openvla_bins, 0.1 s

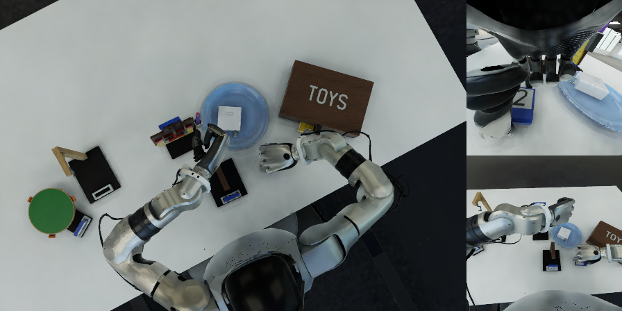R 107 13 1325, -2 6 100, 98 -22 3, 53, tips -12 -52 139, -9 -121 136, 5 -76 88, 19 -80 86, 30 -85 75. L -65 -57 1126, -44 -72 53, 89 -43 14, 21, tips -1 79 134, -4 113 133, 7 79 84, 22 81 85, 36 82 77. Camera 1339, 0 -7 -100

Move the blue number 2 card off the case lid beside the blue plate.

128 128 128 128 128 128 29 128 128 128 128 128 128 128 128 128 128 128 128 128 128 128 128 128 128 128 128 128 73 128 128 128 128 128 128 128 128 128 128 128 128 128 128 128
